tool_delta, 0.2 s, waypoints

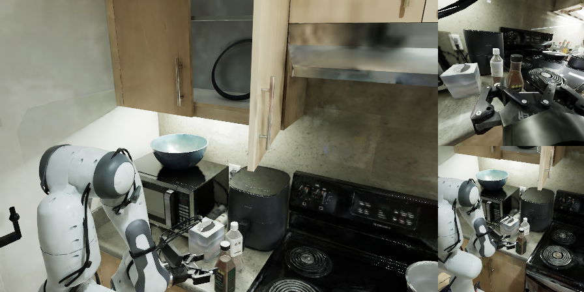R -30 795 954, 83 15 54, 55 -5 -83, 89. Camera 965, 0 35 94, 100 0 0

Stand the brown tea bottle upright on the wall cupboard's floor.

R456496493505497505500
